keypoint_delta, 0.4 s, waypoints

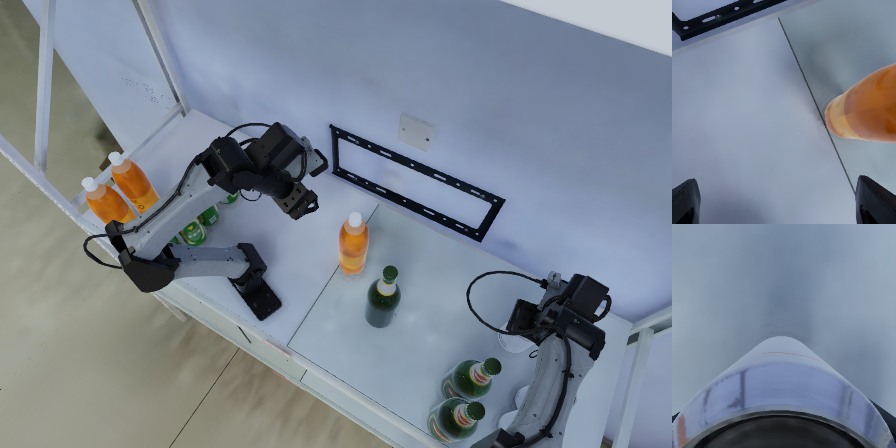R 407 868 255, 18 92 34, 90 -1 -44, 67. L -71 769 510, 42 85 31, 61 -2 -79, 75. Camera 1029, 0 87 49, 100 0 0

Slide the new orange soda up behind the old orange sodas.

R558494450552487506480484543 L529496480490505495500504491
